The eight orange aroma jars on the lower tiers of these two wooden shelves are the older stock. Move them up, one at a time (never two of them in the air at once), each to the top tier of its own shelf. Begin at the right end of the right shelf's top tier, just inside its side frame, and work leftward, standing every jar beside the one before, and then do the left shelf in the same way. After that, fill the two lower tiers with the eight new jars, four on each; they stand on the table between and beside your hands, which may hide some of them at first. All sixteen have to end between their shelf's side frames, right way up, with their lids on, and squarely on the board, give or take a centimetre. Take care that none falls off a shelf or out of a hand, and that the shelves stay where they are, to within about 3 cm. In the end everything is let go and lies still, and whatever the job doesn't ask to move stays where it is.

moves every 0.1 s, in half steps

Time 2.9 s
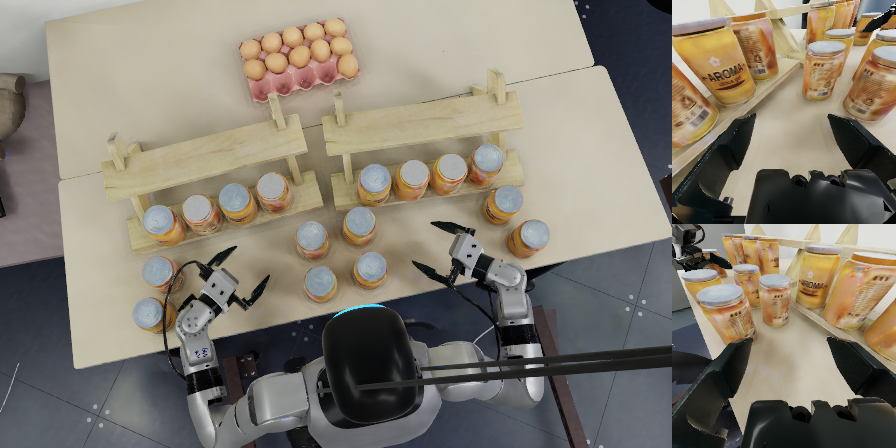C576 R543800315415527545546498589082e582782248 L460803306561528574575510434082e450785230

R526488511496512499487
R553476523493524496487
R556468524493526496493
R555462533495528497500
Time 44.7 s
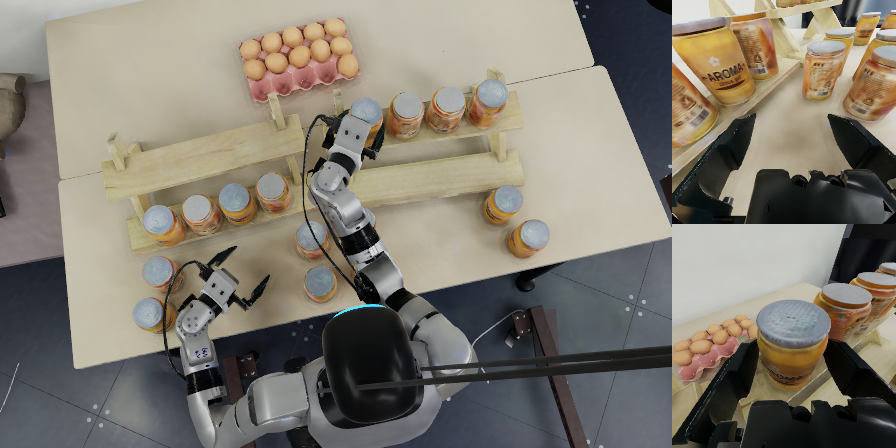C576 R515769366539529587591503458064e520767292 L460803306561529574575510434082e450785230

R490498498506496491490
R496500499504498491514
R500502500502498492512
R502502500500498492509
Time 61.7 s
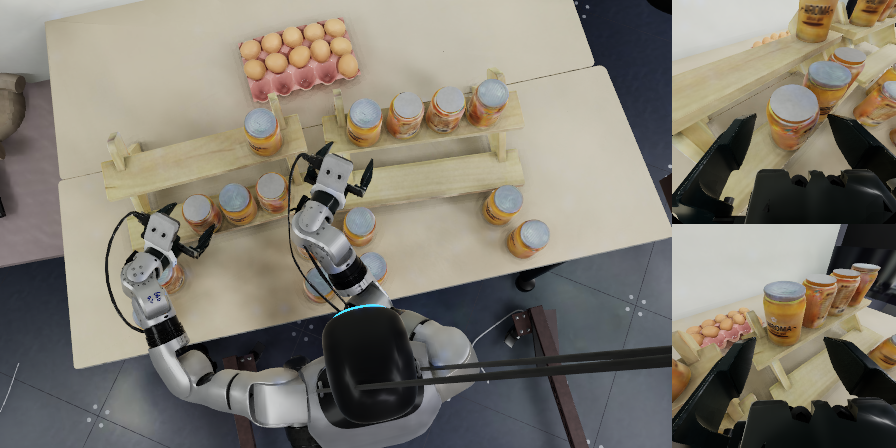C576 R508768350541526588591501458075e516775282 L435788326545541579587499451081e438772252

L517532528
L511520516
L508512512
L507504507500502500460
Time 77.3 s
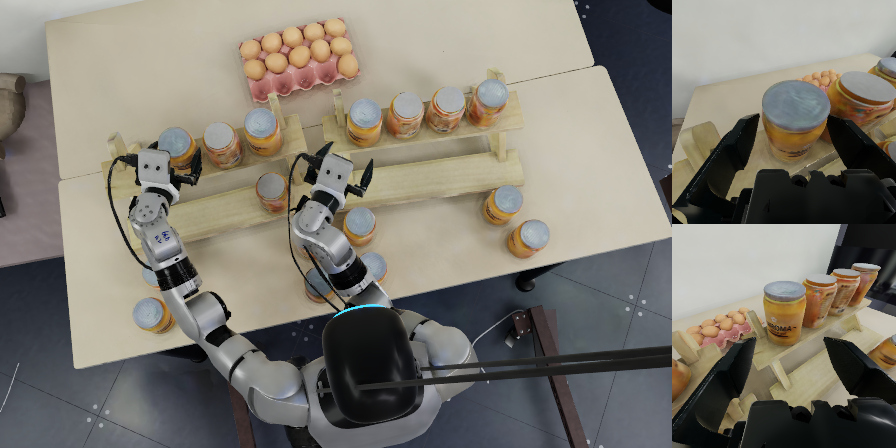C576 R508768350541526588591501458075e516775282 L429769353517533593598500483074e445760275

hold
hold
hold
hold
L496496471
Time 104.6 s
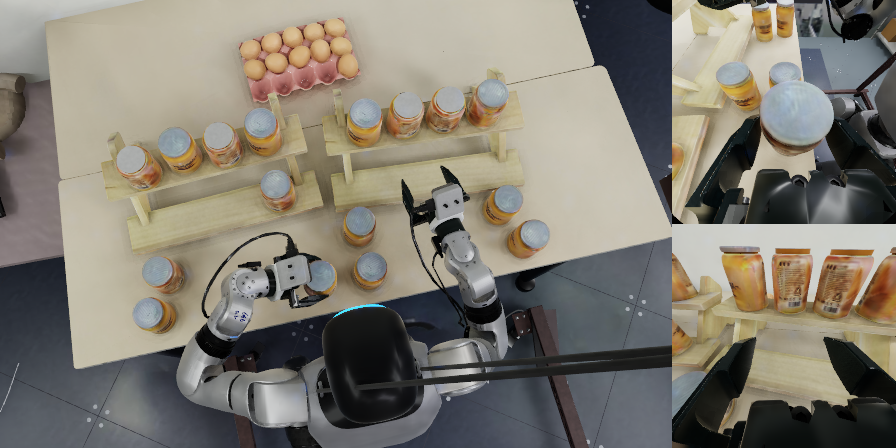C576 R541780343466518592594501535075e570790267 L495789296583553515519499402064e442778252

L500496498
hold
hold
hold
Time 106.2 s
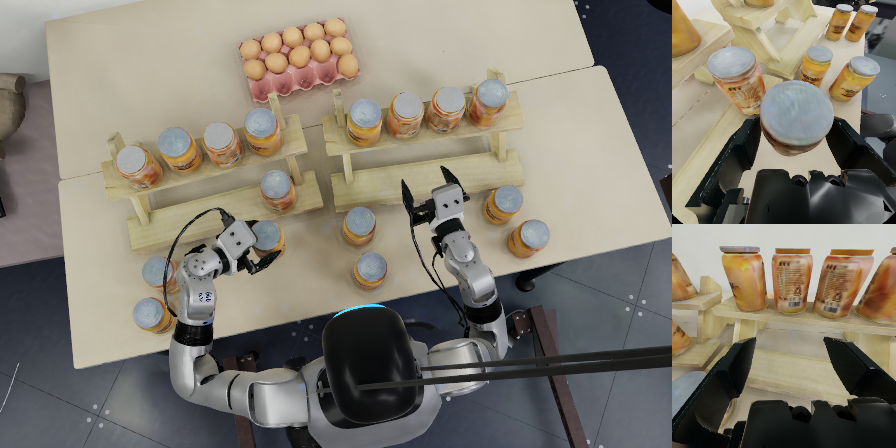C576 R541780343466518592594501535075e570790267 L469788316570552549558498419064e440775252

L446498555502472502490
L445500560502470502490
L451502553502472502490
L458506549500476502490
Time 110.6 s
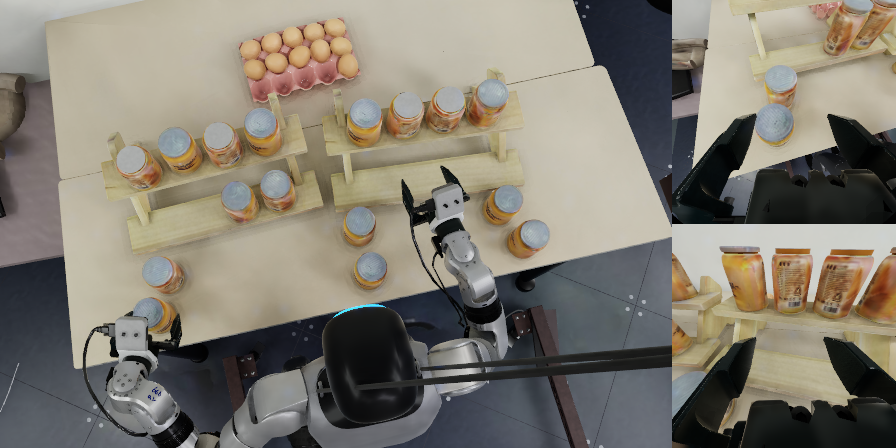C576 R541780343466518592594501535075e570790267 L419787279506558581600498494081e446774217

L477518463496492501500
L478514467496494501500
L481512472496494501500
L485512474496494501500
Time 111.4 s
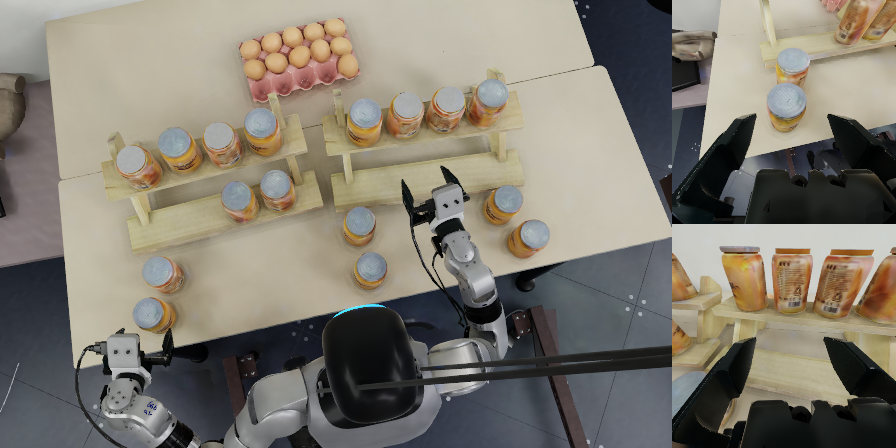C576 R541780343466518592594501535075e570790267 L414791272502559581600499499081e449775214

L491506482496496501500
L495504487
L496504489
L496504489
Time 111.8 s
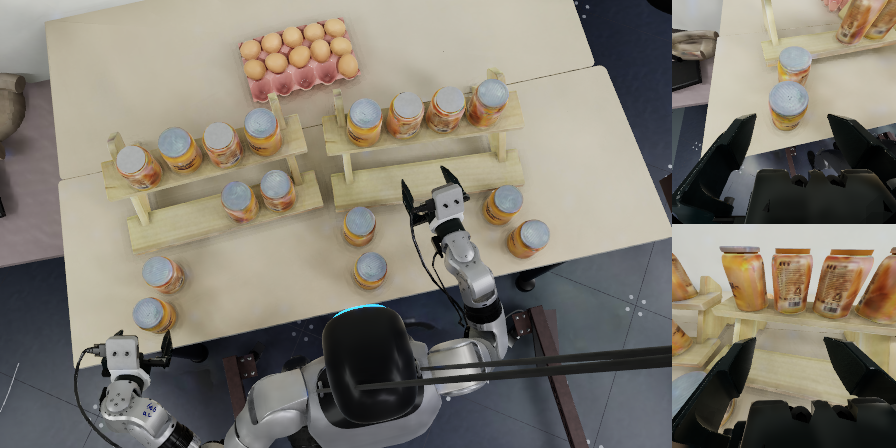C576 R541780343466518592594501535075e570790267 L414791271501559581600499499081e450775214

L496504489
L496504491
L497502495
hold
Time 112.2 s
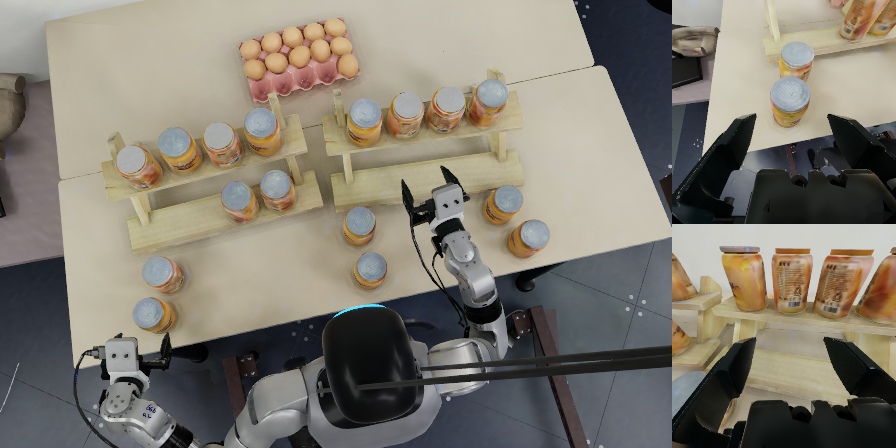C576 R541780343466518592594501535075e570790267 L413792270500560580600499500081e450774214

hold
hold
L500520520
L498542540
L500554551
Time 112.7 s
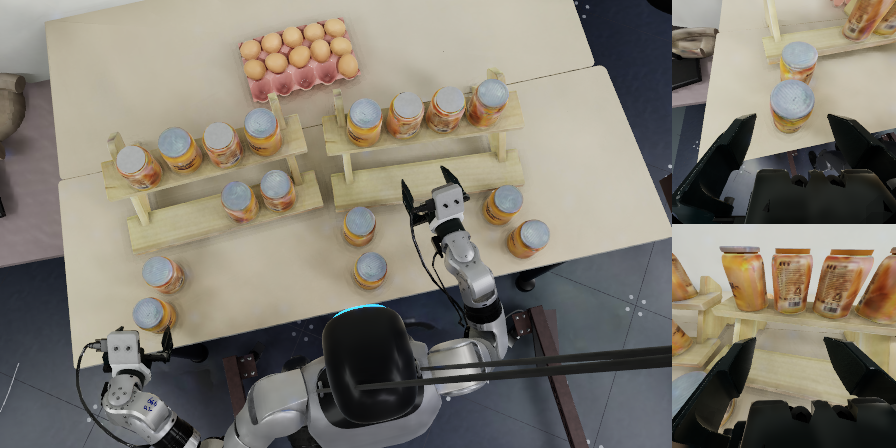C576 R541780343466518592594501535075e570790267 L413795275500559580600499500081e449776216

L501558545
L503546535
L503534527
L503522517
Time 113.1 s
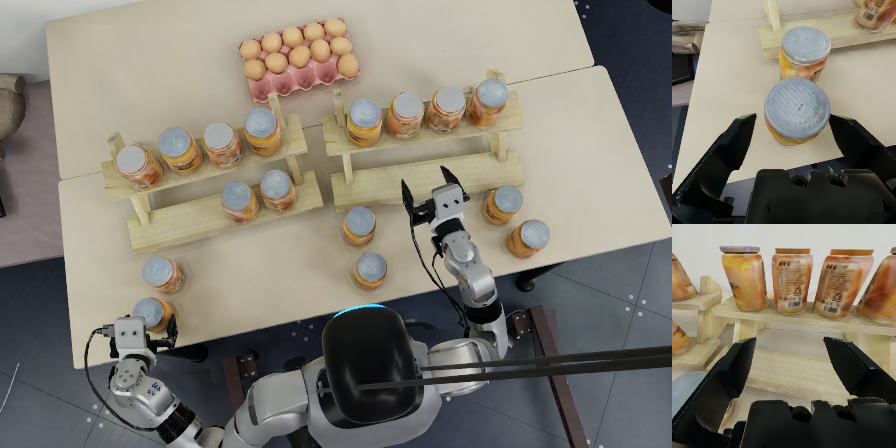C576 R541780343466518592594501535075e570790267 L413802280500560580600499501081e449779220

L504514513
L504506509500500500460
L505502507500500500460
L503502505500500500460
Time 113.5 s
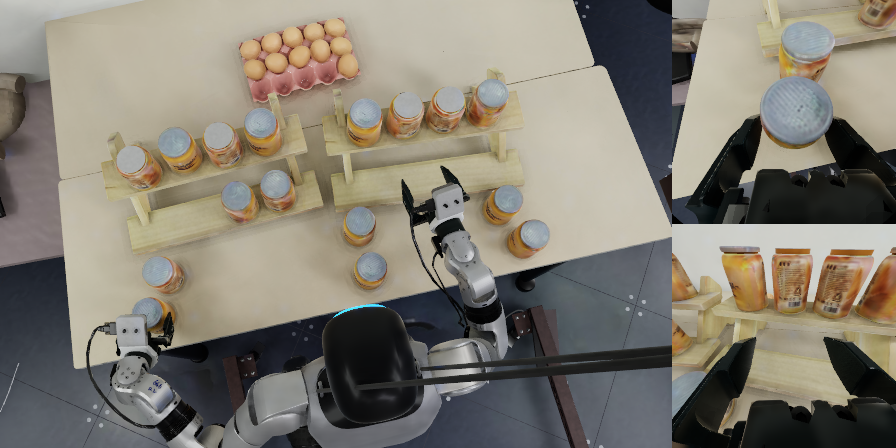C576 R541780343466518592594501535075e570790267 L413803281500561579600499501064e449780221

L503502505500502500460
L503502505500502500460
L503502505500502500460
L503476505
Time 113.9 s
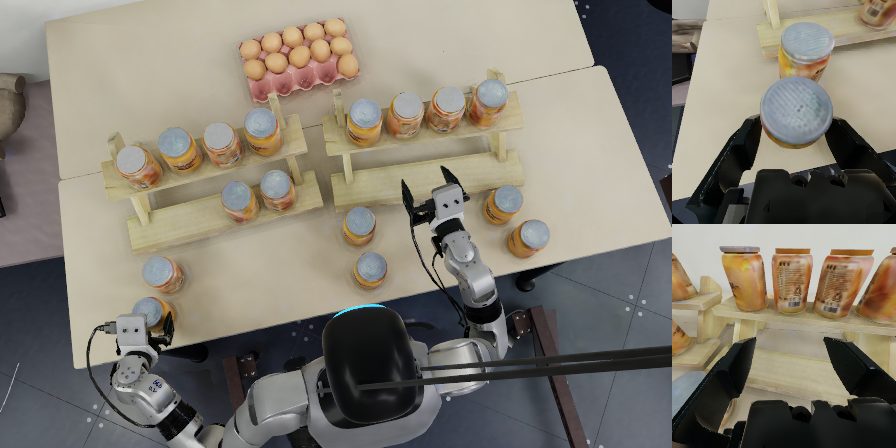C576 R541780343466518592594501535075e570790267 L413803281500561579600499501064e448779221

L504452503
L504414503
L503388507506502499490
L505380505506502499490
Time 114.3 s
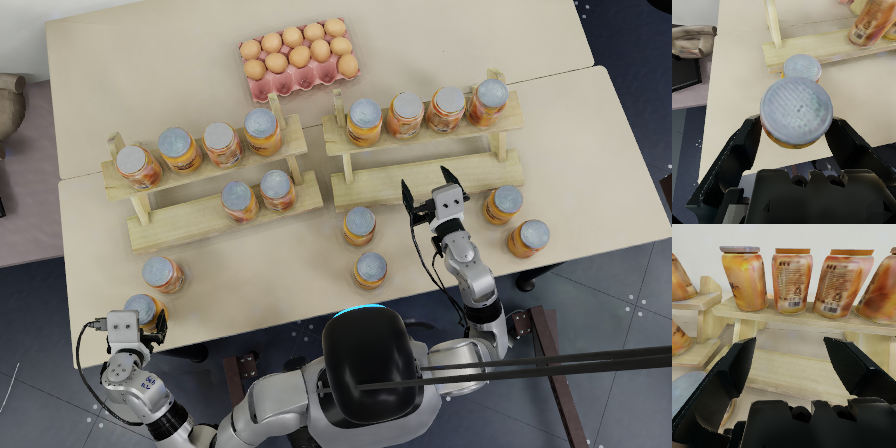C576 R541780343466518592594501535075e570790267 L412790281499563578600500501064e444774221

L505380503507500497490
L504420501
L504460501
L504490501
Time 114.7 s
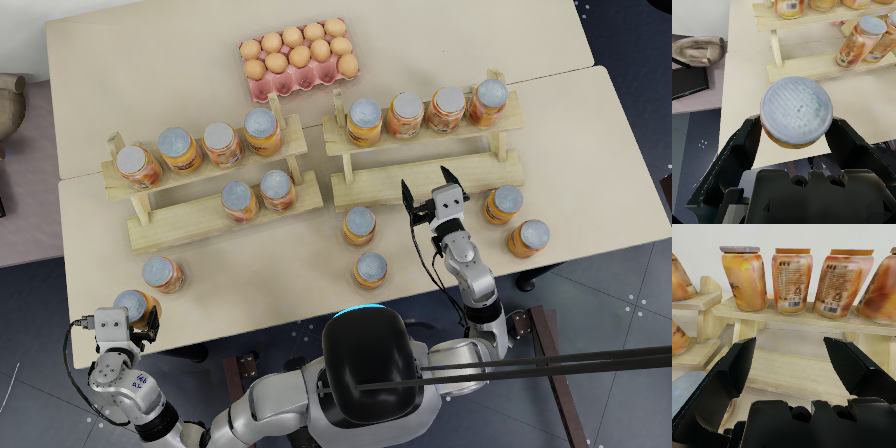C576 R541780343466518592594501535075e570790267 L412779281499562578600499502064e440768222

L504490503
L504492503
L502492502
L502494502
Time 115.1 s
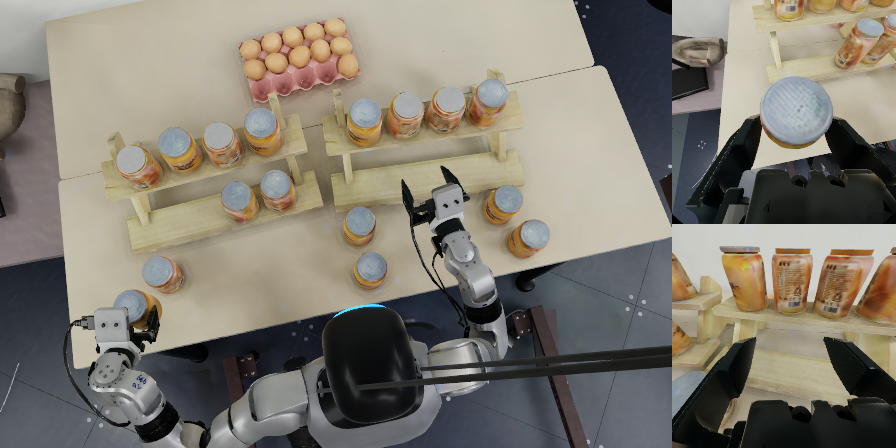C576 R541780343466518592594501535075e570790267 L413778281499561579600499502064e440768222

L500494502
hold
hold
hold
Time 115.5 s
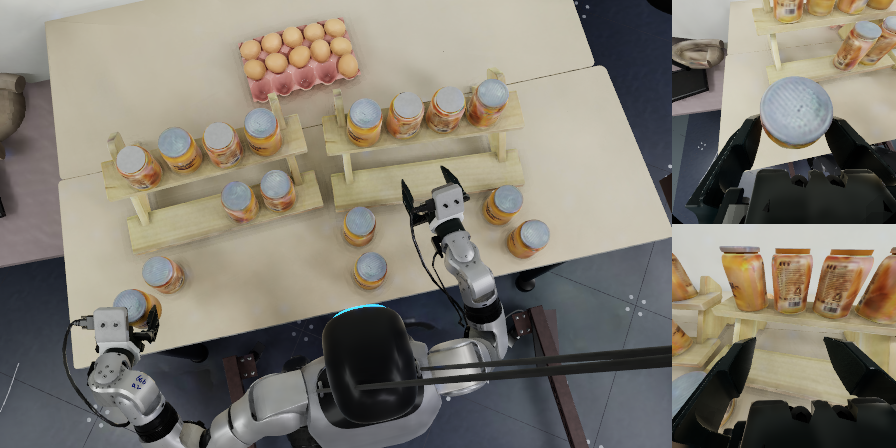C576 R541780343466518592594501535075e570790267 L413778281500561579600499501064e440768223

hold
L513500527500508500490
L525500556500514502490
L536504573498518500490
L525512546496512499490
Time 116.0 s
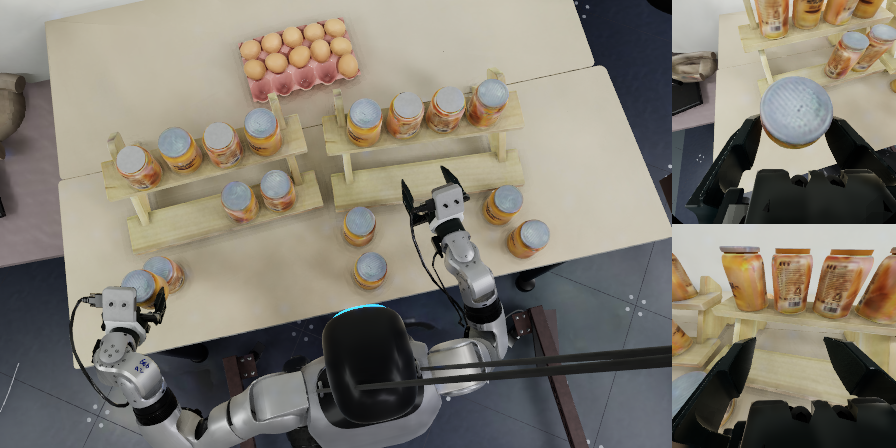C576 R541780343466518592594501535075e570790267 L416776289505559580600501494064e438767227

L525512546495512497490
L527508556496514499490
L536504573498518500490
L524510546496512499490
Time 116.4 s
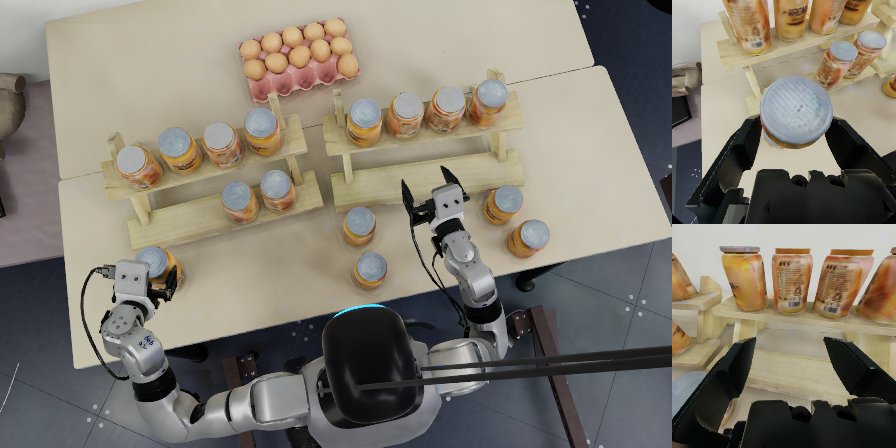C576 R541780343466518592594501535075e570790267 L421776300512559580599500484064e435766235

L525510546494512499490
L527506556496514499490
L536500573498518500490
L523510547496512499490
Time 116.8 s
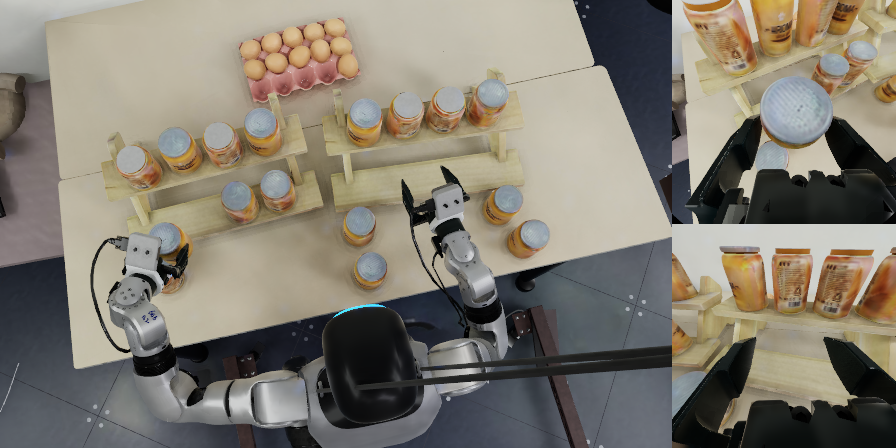C576 R541780343466518592594501535075e570790267 L427775311521560578597500474064e434764244

L524522546496512501490
L526530554498514502490
L533528570500520502490
L529546561498518502490
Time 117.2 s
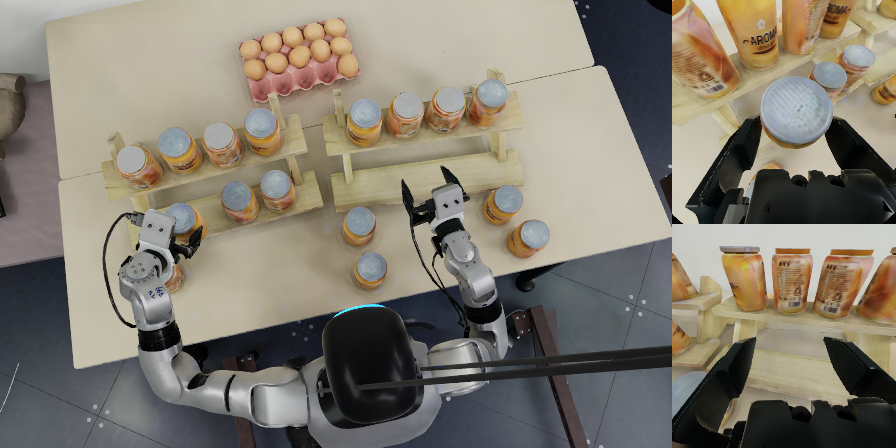C576 R541780343466518592594501535075e570790267 L432778320528559575594499466064e435764251

L521552547497516504490
L519546536498514502490
L511526529501510504490
L509518524501506504490
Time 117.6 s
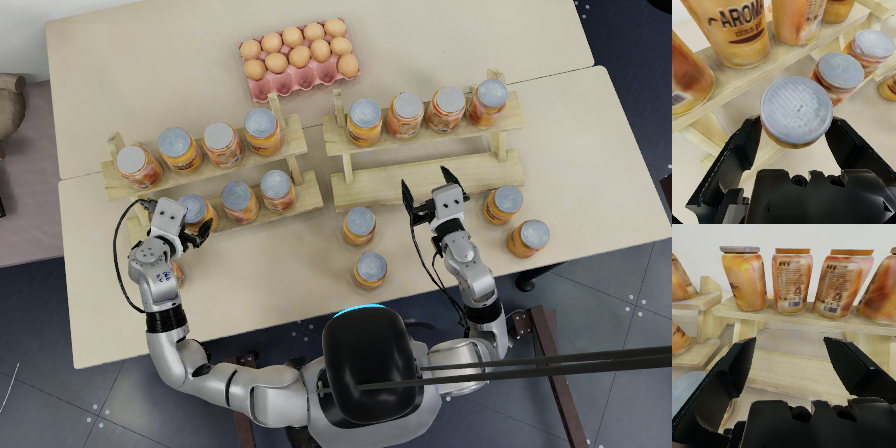C576 R541780343466518592594501535075e570790267 L435787327534561572591498459064e437766257

L510516522
L511512525
L508508522
L505500515
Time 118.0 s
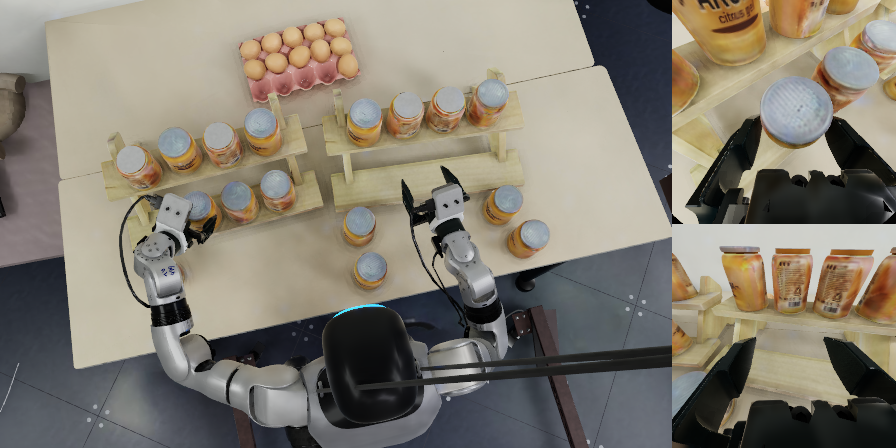C576 R541780343466518592594501535075e570790267 L436791329534561571591497458064e438768259

L504502511
L504504509
L504508509
L505508507
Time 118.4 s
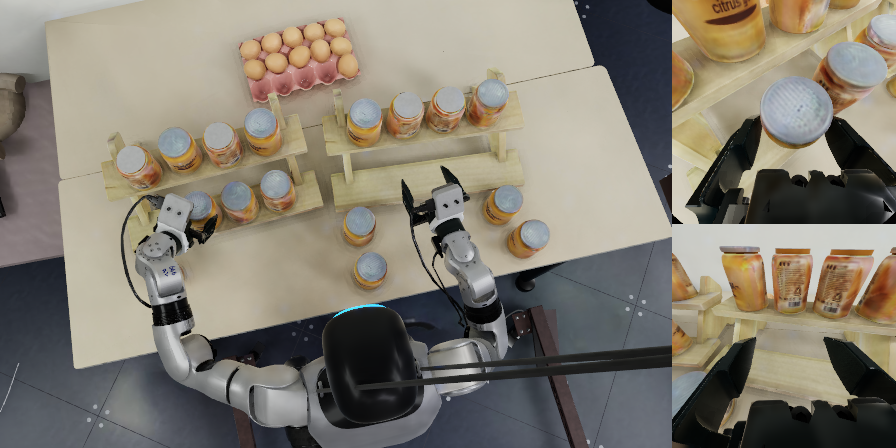C576 R541780343466518592594501535075e570790267 L436792330534561571591498458064e438769259

L503504505502500502515
L504502503500500500515
L504502503500500500513
L504500503
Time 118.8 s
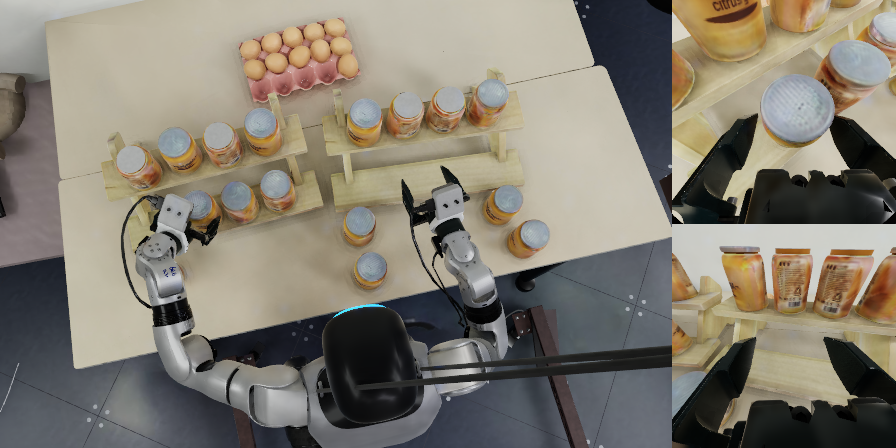C576 R541780343466518592594501535075e570790267 L436792330534561572591499458078e438769259

L505500503
L505500503
L504500503
hold
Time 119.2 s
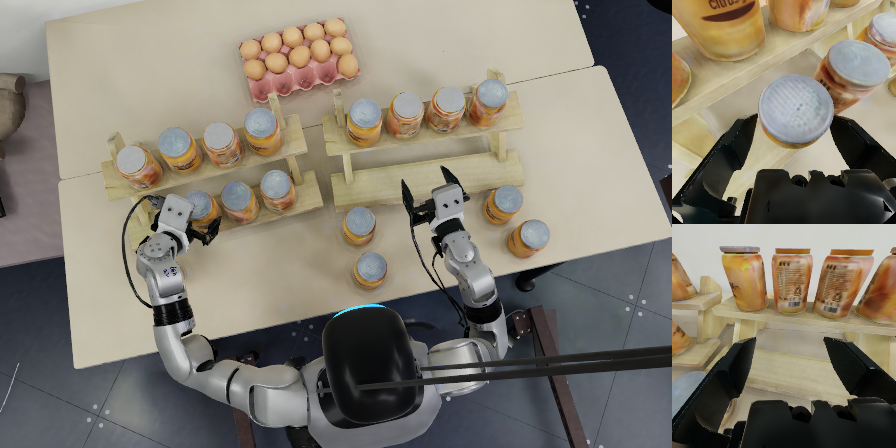C576 R541780343466518592594501535075e570790267 L436793330534561572591498458078e438769259

hold
hold
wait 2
L489472473
L474442446
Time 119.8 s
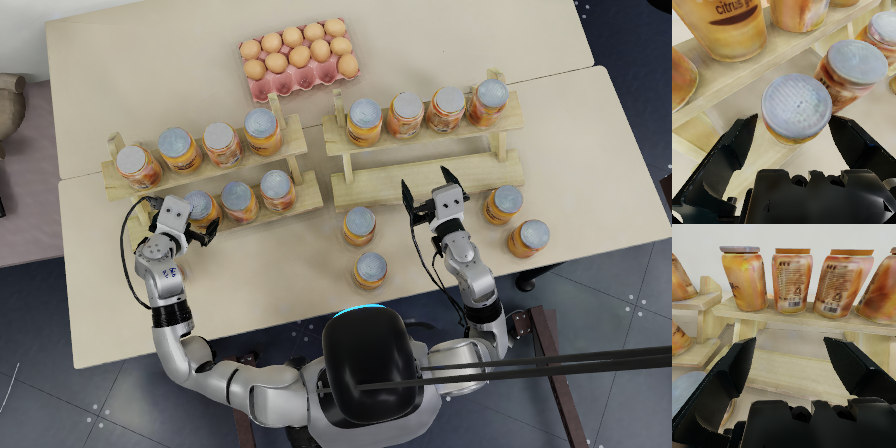C576 R541780343466518592594501535075e570790267 L434790327532562571591500459078e438768257

L467440428502498498500
L473452431505496497500
L482468449505498497500
L475480452505494497500
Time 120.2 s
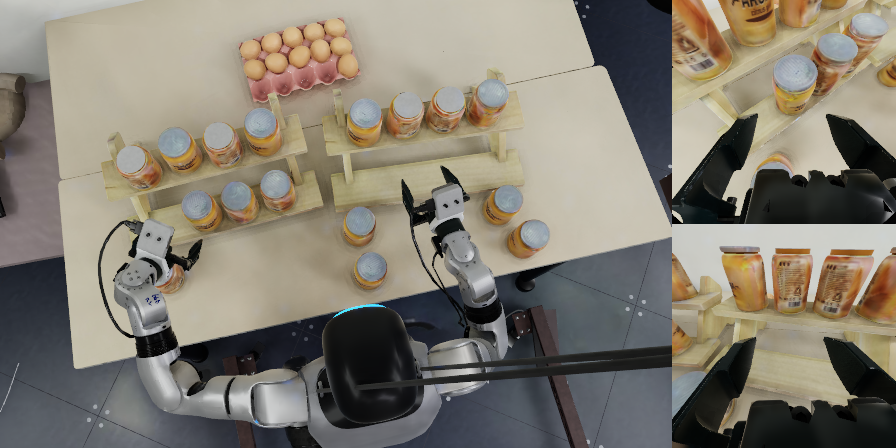C576 R541780343466518592594501535075e570790267 L428785316530562572592500461078e435765246

L468500445505492497500
L465508442504490499500
L464502446508490500500
L464504444506490499500
